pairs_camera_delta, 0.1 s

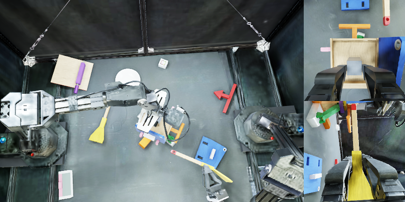R 197 245 801, -38 -88 30, 0 -32 -95, 19. L 19 68 816, 25 41 88, -43 86 -28, 28. Camera 981, -1 -32 -95

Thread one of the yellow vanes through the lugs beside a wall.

R: position x=-17 y=-8 z=-4 rotation rx=+1.3 ry=+0.4 rz=+1.4 grip=-19 | L: rotation rx=-0.1 ry=-0.1 rz=-0.1 grip=-28
